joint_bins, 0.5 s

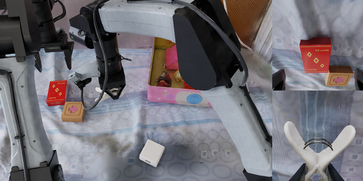R joints 50 133 118 -78 0 -50, 285 103 59, -3 -5 -100, 99 16 -4, 24. L joints 8 124 108 -86 0 4, 368 284 91, -20 -2 -98, 7 -100 1, 84. Camera -156 51 548, 67 -2 -74, -2 -100 0

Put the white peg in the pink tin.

102 90 91 127 131 112 50 128 128 128 128 128 128 216
